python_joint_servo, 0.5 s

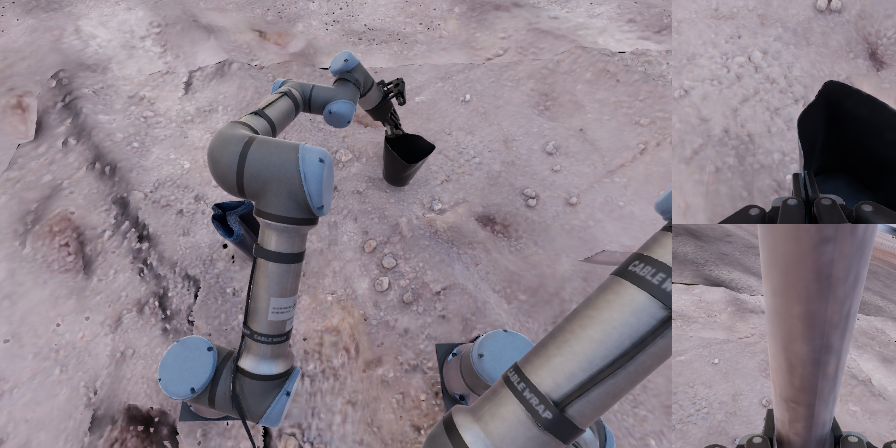R joints -141 -48 -102 -60 118 -33, 187 -546 735, 85 -30 -43, -19 -94 27, 34. L joints -106 -138 -65 -59 54 74, 698 -196 180, -5 -60 -80, -100 6 2, 5. Camera -143 7 1046, 52 1 -86, -2 -100 -2
right.servo_j([-2.464, -0.829, -1.773, -1.052, 2.067, -0.575])
right.gripper.move(0.034)
left.servo_j([-1.845, -2.409, -1.128, -1.029, 0.942, 1.296])
left.gripper.move(0.005)

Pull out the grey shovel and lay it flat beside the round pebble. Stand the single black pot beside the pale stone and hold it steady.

right.servo_j([-2.256, -0.830, -1.678, -1.230, 1.747, -0.630])
right.gripper.move(0.000)
left.servo_j([-1.858, -2.467, -1.060, -1.052, 0.949, 1.310])
left.gripper.move(0.000)
